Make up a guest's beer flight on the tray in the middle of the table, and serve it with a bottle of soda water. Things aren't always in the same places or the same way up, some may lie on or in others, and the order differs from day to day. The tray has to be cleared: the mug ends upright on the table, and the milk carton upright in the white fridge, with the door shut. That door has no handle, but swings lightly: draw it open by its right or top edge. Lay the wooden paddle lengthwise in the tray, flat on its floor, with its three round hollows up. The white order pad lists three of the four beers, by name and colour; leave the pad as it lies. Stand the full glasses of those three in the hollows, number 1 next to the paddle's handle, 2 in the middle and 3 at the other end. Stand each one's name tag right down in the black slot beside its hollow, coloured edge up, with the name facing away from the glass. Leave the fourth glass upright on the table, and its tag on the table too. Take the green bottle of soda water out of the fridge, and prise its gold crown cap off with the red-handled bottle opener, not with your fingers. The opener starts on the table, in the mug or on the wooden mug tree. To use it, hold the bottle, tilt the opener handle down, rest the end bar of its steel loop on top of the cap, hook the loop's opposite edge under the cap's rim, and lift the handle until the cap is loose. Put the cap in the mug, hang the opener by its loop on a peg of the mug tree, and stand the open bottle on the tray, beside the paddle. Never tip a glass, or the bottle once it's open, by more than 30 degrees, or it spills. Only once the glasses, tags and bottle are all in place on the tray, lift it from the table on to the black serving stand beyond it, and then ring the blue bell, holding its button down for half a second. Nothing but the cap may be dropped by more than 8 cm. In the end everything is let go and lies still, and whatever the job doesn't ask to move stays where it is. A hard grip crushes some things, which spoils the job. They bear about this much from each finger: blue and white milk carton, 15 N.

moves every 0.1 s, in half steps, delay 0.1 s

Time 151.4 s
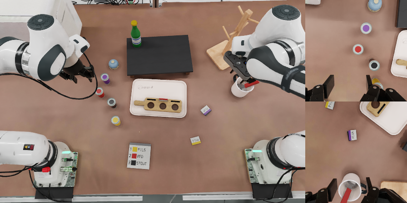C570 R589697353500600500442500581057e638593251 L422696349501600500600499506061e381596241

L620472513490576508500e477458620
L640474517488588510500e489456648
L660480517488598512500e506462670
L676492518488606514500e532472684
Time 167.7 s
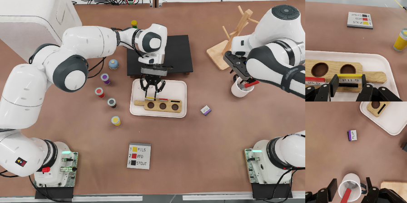C570 R589697353500600500442500581057e638593251 L492746349485566427401487509045e419643336

L506504506
L506504506
L504502504
L504504504
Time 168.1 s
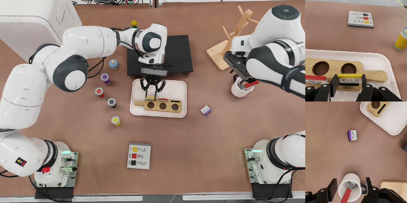C570 R589697353500600500442500581057e638593251 L493747350485567427401488509045e419643336

L504506502
L504508502
L504510502
L504510502
L504512502
L504512502
L504512502
L506512502
L508512502
L510510502
L510508502
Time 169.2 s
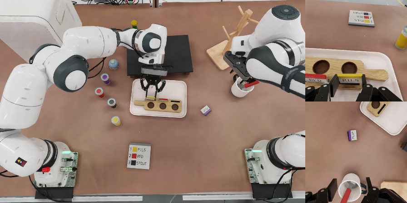C570 R589697353500600500442500581057e638593251 L493748350486567427401488508045e419644336

L510504502
L508502500
L508504500
L508508498
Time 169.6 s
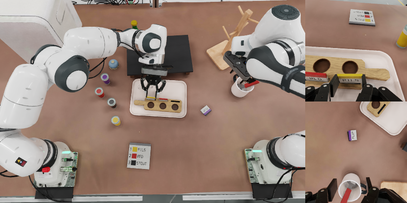C570 R589697353500600500442500581057e638593251 L493749351486567427401488508045e420645337

L508512498498502500490
L508514498
L508512498
L508512498
L508512498
